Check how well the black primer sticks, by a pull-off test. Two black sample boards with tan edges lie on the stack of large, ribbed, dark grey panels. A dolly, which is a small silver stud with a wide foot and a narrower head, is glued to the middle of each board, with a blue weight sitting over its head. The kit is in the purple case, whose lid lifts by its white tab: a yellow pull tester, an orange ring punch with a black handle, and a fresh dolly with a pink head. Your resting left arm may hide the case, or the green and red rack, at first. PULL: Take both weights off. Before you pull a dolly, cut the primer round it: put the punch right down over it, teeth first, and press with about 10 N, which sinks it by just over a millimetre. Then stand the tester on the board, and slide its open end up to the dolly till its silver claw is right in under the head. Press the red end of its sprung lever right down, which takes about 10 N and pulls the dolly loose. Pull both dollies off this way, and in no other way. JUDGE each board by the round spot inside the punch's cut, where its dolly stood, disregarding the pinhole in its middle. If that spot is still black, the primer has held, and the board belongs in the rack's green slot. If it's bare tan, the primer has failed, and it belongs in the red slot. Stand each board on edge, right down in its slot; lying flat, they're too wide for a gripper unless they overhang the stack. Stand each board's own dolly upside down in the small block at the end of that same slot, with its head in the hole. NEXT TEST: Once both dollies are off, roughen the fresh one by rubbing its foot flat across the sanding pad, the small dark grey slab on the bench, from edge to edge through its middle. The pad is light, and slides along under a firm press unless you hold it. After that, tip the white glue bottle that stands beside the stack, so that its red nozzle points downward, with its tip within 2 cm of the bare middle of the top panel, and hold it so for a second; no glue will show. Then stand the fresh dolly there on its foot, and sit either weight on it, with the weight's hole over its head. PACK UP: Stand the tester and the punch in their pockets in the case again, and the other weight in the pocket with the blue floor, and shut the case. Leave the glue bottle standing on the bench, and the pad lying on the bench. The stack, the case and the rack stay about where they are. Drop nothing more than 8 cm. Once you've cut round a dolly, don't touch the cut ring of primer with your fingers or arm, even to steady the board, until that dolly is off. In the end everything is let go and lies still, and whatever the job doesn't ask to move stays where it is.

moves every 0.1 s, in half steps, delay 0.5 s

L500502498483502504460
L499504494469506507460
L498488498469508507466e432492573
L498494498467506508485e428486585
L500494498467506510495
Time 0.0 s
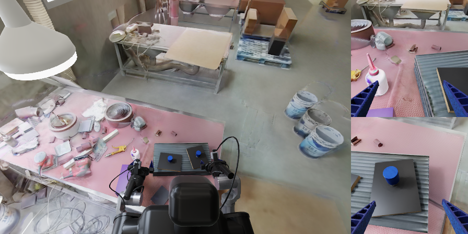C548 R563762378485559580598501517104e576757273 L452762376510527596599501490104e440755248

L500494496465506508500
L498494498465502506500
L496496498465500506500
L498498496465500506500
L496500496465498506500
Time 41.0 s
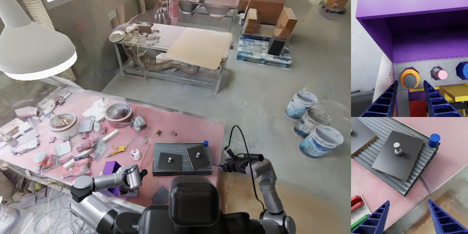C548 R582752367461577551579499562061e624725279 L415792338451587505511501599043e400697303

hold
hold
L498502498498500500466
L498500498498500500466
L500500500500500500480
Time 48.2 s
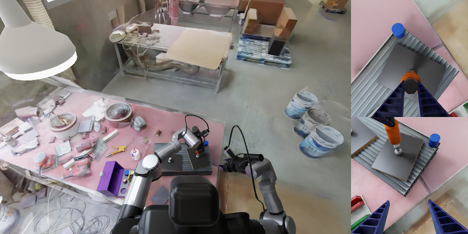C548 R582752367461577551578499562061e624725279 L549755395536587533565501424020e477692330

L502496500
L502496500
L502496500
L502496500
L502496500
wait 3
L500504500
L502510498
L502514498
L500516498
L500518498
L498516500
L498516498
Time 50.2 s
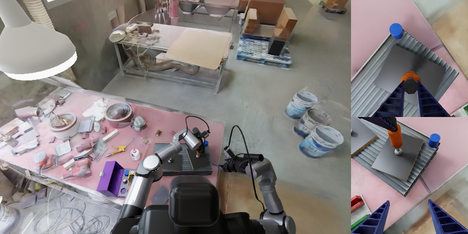C548 R582752367461577551578499562061e624725279 L550757395537587533565501424020e478693329

L498516500
L498518500
L498516500
L498516500
L498518500
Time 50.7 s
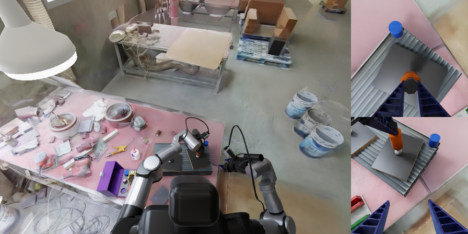C548 R582752367461577551578499562061e624725279 L550761395537587533565501424020e478695329

L496516500e502496500
L498516500e502496500
L495514506
L498514500
L498516498
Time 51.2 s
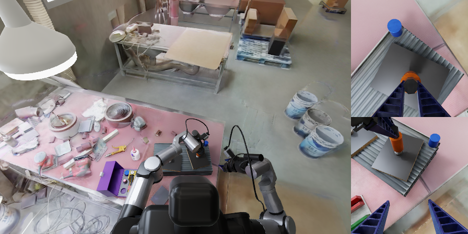C548 R582752367461577551578499562061e624725279 L550764395537587533565501424020e479696329

L498516500
L498516500
L496516500
L496516498
L496514496
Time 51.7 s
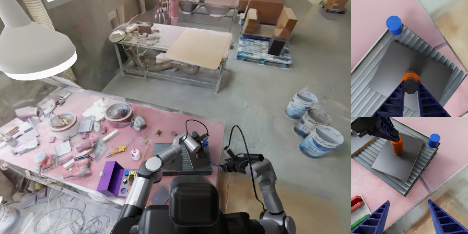C548 R582752367461577551578499562061e624725279 L550767395537587533565501424020e479697329

L494514497
L494514497
L494516495
L492518495
L492520495
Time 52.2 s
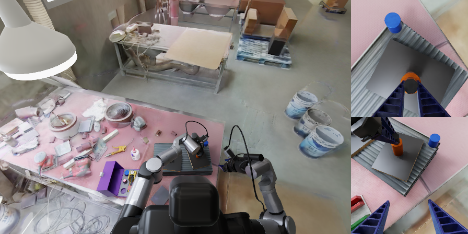C548 R582752367461577551578499562061e624725279 L550769395537587533565501424020e479698329

L500500500500500500490
hold
hold
hold
L498492500
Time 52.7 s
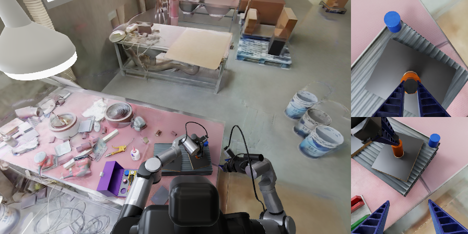C548 R582752367461577551578499562061e624725279 L550770395538586534565501424020e478699329

L498480500498500502490
L500466502
L502462504500500502490
L500462504
L500464502
L500466502
L502466500
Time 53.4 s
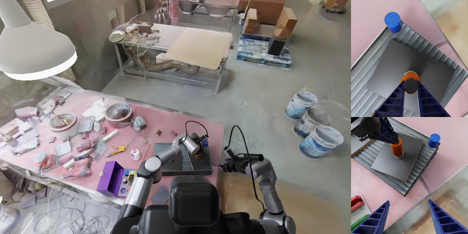C548 R582752367461577551578499562061e624725279 L550767395537587532565501424020e478697329

L472472495
L443478492502498500490
L433486487500498502490
L440496479500496500490
L435502483500490500490
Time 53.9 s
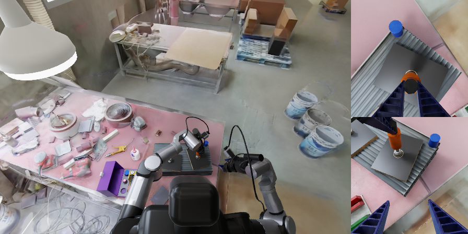C548 R582752367461577551578499562061e624725279 L550758395536587532565501424020e475692330

L435508483500490502490
L435506483500490500490
L432508482500490500490
L433508485500490500490
L437506483500490500490
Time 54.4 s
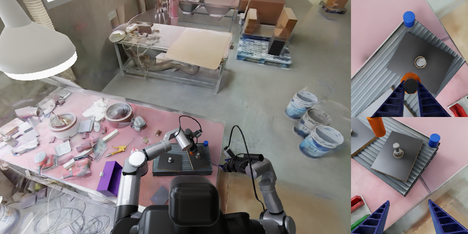C548 R582752367461577551578499562061e624725279 L533753393534587535570501429020e457688332

L435506485500490500490
L439506485500492500490
L463506490e469512491
L473504491500496500490e477512491
L469504493498494500490
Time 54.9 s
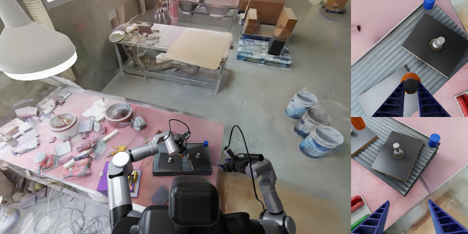C548 R582752367461577551578499562061e624725279 L516754389530587539578501437020e440687331

L466504494500494502490
L475502493
L481502494500498500490
L482504496
L486504496500498500490
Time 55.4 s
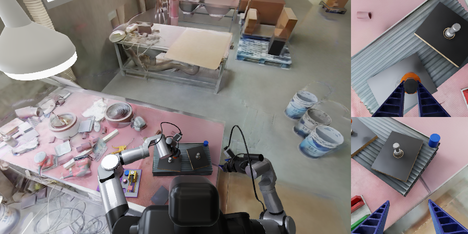C548 R582752367461577551578499562061e624725279 L504755387528587541581501442020e430687328

L486502496500496500490
L486502496
L486502498
L492502499
hold
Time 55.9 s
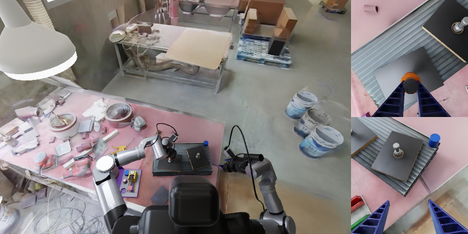C548 R582752367461577551578499562061e624725279 L499755386526587541583502444020e426687326

hold
hold
L502506500
L502512500500498498490
L502514498
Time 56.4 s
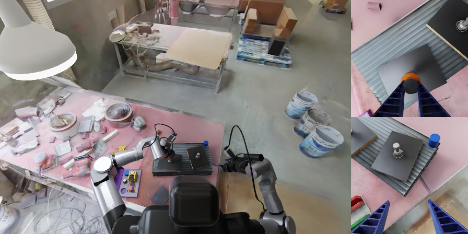C548 R582752367461577551578499562061e624725279 L497755385525587542584502445020e424687325

L500516496
L502516498
L500514500
L500514500
L500516500
L500516500
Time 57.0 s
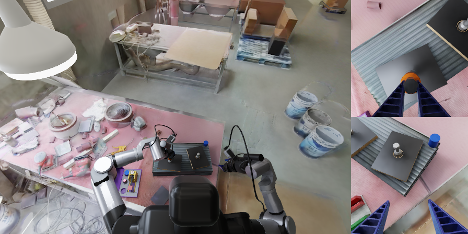C548 R582752367461577551578499562061e624725279 L497758385526587542584501446020e424688325

L500514500
L500516500
L500516500
L500514500
L500514502
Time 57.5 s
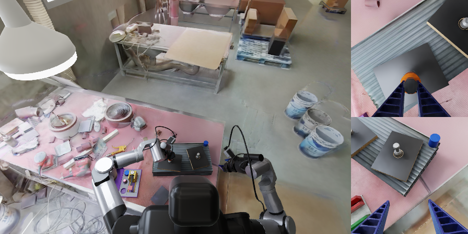C548 R582752367461577551578499562061e624725279 L497761385526587542584501446020e424690325

L500514500
L498516500
L500516500
L500516500
L500514500
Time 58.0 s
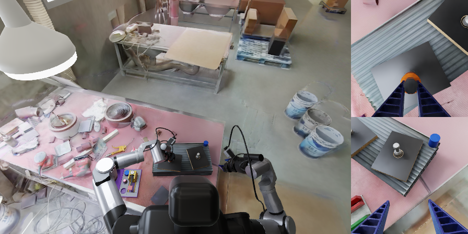C548 R582752367461577551578499562061e624725279 L497764385526587542584501446020e424691325

L498516500
L500516500
L500514498
L498512498
L498512496
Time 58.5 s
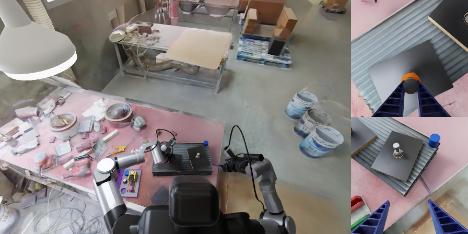C548 R582752367461577551578499562061e624725279 L497768385526587542584501446020e424693325

L498512496
L497514494
L497518494
L495518491
L500500500500500500490
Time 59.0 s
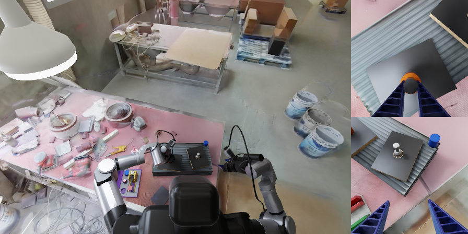C548 R582752367461577551578499562061e624725279 L497770385526587542584501446020e424694325

hold
hold
hold
hold
L500492500
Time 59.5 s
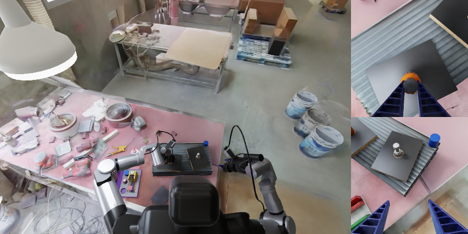C548 R582752367461577551578499562061e624725279 L497771385527586543584501446020e424695325

L500482500
L500468502500500502490
L500458504
L502444504
L502434504
L483440494500488500490
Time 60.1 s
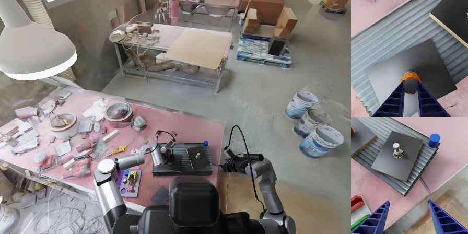C548 R582752367461577551578499562061e624725279 L497770385526587542584501446020e424694325

L462454482500472500490
L451482472502466500490
L449502470504466500490e470506481
L445514466500466500490e472512483
L447514466500464498490
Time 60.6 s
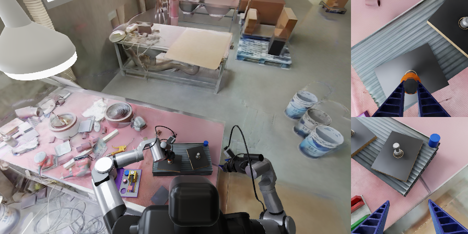C548 R582752367461577551578499562061e624725279 L495757384523588542587501450020e422688324

L447510470502464500490
L445512466500464502490
L445512468500464500490
L445514468500464500490
L445514468500464500490
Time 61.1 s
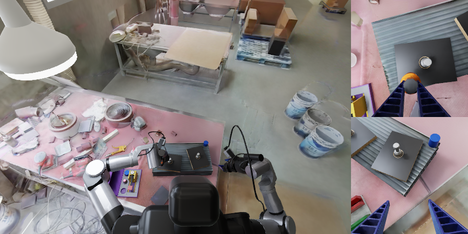C548 R582752367461577551578499562061e624725279 L481756377507587549599501483020e416686320

L445512468500464500490
L443512468500464500490
L445514470500464500490e485514486
L445514470500462502490e485514486
L445512468500462500490
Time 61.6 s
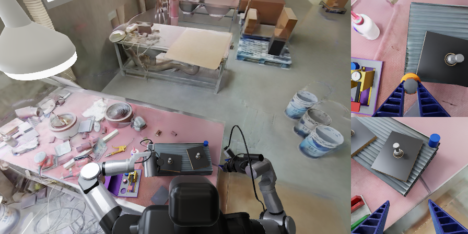C548 R582752367461577551578499562061e624725279 L466760368490587548598501519020e411687316

L445512468502464500490
L443512468500464500490
L445512468500464500490
L443512470500462500490
L445514468500462500490
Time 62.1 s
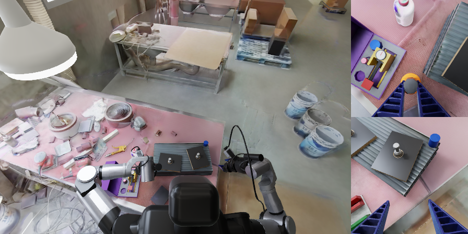C548 R582752367461577551578499562061e624725279 L451763360473587541585501552020e408689313

L443512470502462502490e488484485
L443512470500462500490e488480483
L443510472500462500490
L443510472502462500490
L443512468500462500490
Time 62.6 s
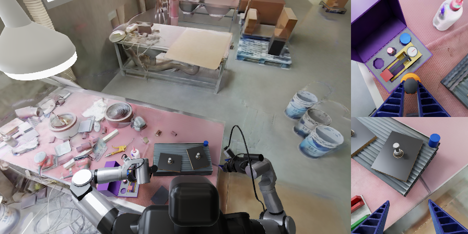C548 R582752367461577551578499562061e624725279 L436767351461587529562501579020e403689308

L443522468500462500490
L449530472500464500490
L466522482500478500490
L485526494500490500490
L494534499e505508509
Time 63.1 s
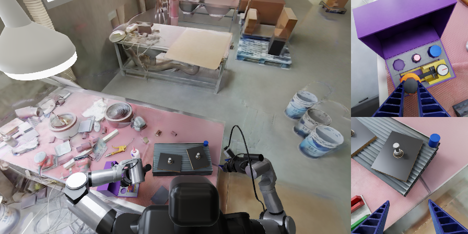C548 R582752367461577551578499562061e624725279 L422770342453587513530502595020e400687303

L498536498e507508511
L498526502
L498520502
L498518500502498500490
L498516500
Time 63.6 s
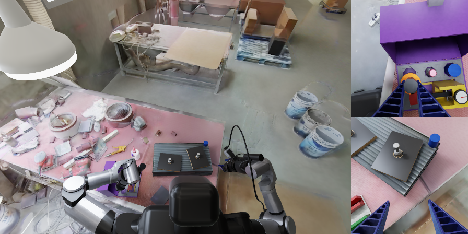C548 R582752367461577551578499562061e624725279 L414778338451587504513502599020e398688301

L500516500
L500516502
L500514502
L498510502
L498504502
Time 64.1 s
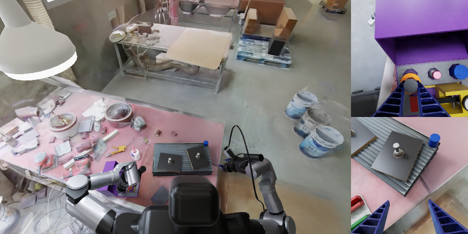C548 R582752367461577551578499562061e624725279 L414783338451587505512501599020e399690302

L500502500
hold
hold
hold
hold
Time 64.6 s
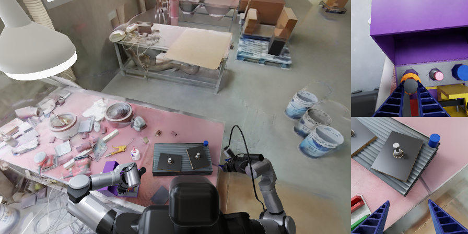C548 R582752367461577551578499562061e624725279 L414786338451587505512501599020e399692302

L502506502
L502512502
L500512500500498500490
L498512500
L500512502
L500510502
L498510502
L498512500
L498512500
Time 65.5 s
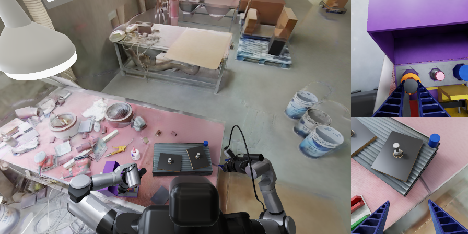C548 R582752367461577551578499562061e624725279 L414788338451587505511501599020e399693303

L500512500
L498514502
L500516500
L502512502
L502506502
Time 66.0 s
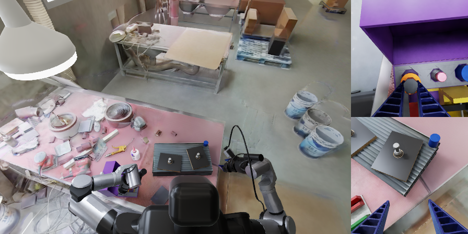C548 R582752367461577551578499562061e624725279 L414791338451587505511501599020e400695303

hold
hold
hold
L502500500500500500525
L502500500500500500525
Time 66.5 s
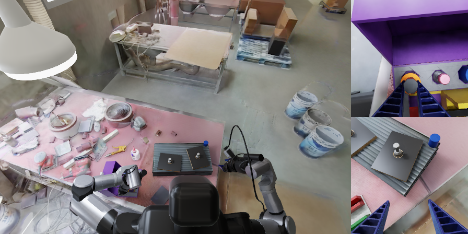C548 R582752367461577551578499562061e624725279 L413794338451587504511501599020e400697304

L500498500500500500517
L498498500
hold
hold
hold
L500480500
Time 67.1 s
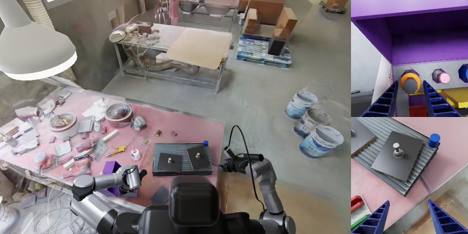C548 R582752367461577551578499562061e624725279 L414794338451587504511501599043e400696304

L504462500
L509450509502512500500
L512446515502522502500
L514458518502530502500
L514472522502536500500
L512484519500536500500
L512488519502536502500
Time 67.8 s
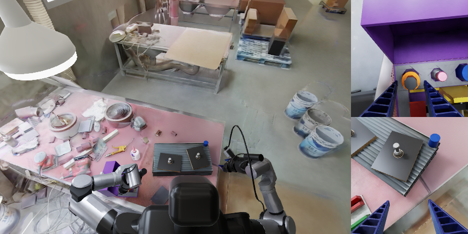C548 R582752367461577551578499562061e624725279 L415788339451587506515501599043e399694303

L512490519502536502500
L512492517500536502500
L512494519502534500500
L512496519502534500500
L510500517502536502500
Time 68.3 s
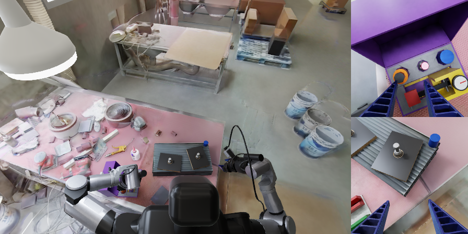C548 R582752367461577551578499562061e624725279 L418781344455586523545500589043e398688300

L510502515500536502500
L511504513500534502500
L510504517502534500500e488500477
L510510515500536500500e488502477
L508510517502534502500
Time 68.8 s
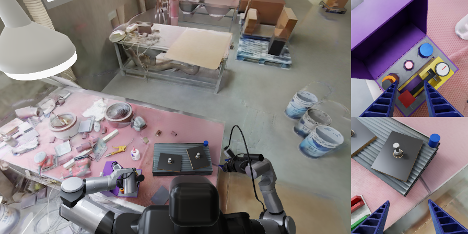C548 R582752367461577551578499562061e624725279 L422779350464585539573500568043e395686296

L506510517502534502500
L506514515500534502500
L502514516500530502500
L502512514500524502500
L501510510502520502500
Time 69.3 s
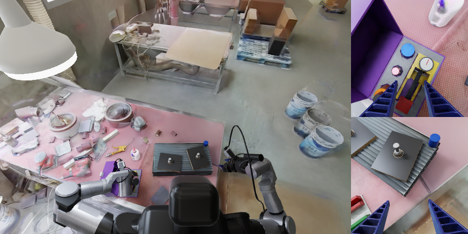C548 R582752367461577551578499562061e624725279 L425781355479584550592500539043e393684291

L500506504500510500500
L498506504500510500500
L501506510502516502500
L499510510500518502500
L501510508500516500500
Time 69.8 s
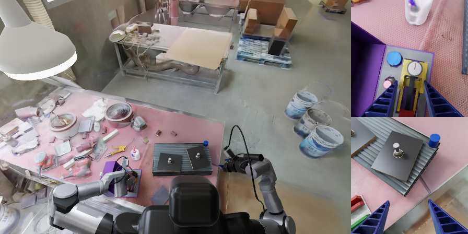C548 R582752367461577551578499562061e624725279 L428783359493584554599501512043e392683289

L498504504
L496500502
L496502500
L496502500
hold
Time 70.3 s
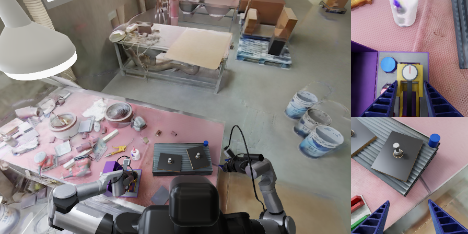C548 R582752367461577551578499562061e624725279 L429785361500583555600501498043e392683288

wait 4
L498506500500500500521
L500512502500500500521
L502510502498500500511
L500510504
L499510506
L502508504
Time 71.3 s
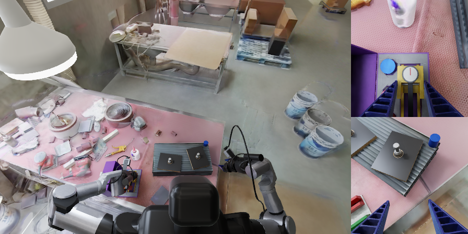C548 R582752367461577551578499562061e624725279 L428786361500583555600501498053e392684288

L502510502
L502514504
L500512502
L500510502
L502512504
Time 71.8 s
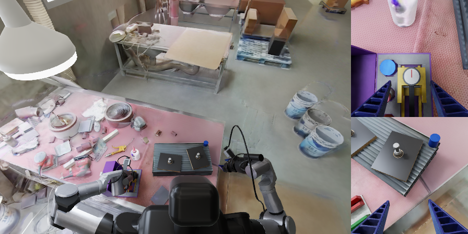C548 R582752367461577551578499562061e624725279 L428788362500584555600501498064e392685290

L502510502
L500510502
L502514504
L502512502
L502510502
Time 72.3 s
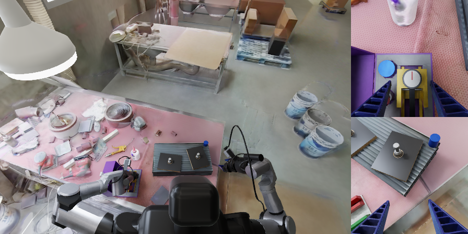C548 R582752367461577551578499562061e624725279 L428791363500584555600501497064e393687291

L502512504
L502510502
L500510502
L502514504
L502512502
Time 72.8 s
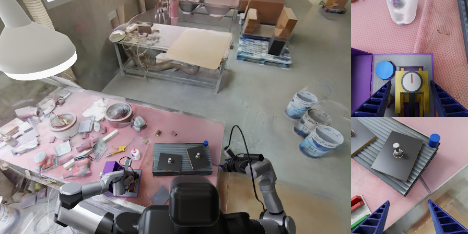C548 R582752367461577551578499562061e624725279 L428794364500584555600501498064e393689292

L500504500
hold
hold
hold
L500500500500500500469
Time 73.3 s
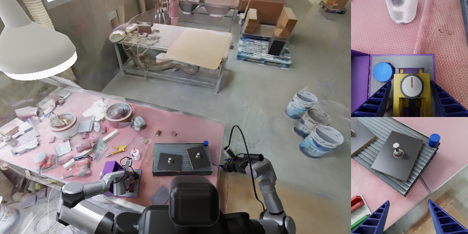C548 R582752367461577551578499562061e624725279 L428797365500584555600501497064e394691293

L500500500500500500469
L500500500500500500482
L500500500500500500486
L500500500500500500486
L500500500500500500486
L500492500
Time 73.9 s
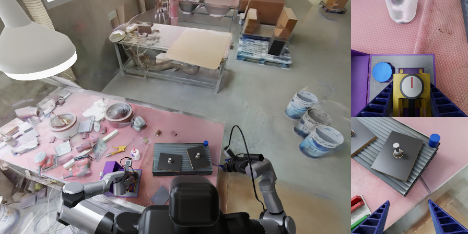C548 R582752367461577551578499562061e624725279 L428797365501584555600501497048e394691293

L500484500
L500472502
L500466502
L506444505
L515424506
L543410513504506500490
L565408515502510500490
